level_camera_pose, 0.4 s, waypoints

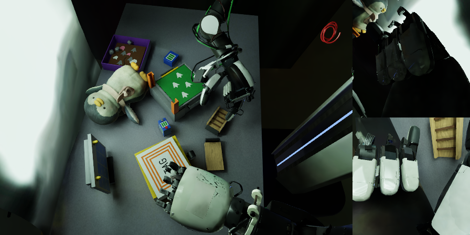R 124 603 337, -30 90 -32, -84 -9 54, 68, tips 39 119 71, 43 25 78, 24 75 5, 38 73 -10, 51 70 -25. L 26 490 97, -6 67 74, -93 -31 20, 36, tips 34 -100 76, 37 -38 78, 22 -73 12, 37 -72 -1, 51 -71 -14. Camera 678, 0 89 46, 100 0 0
R531651334470590468416491554068t500500500i500500500m500500500r500500500l500500500 L506623274494567574407469520036t500500500i500500500m500500500r500500500l500500500

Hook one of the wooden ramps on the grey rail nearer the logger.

R532655329486597479417500555075 L506623274494567574407469520040t500501500
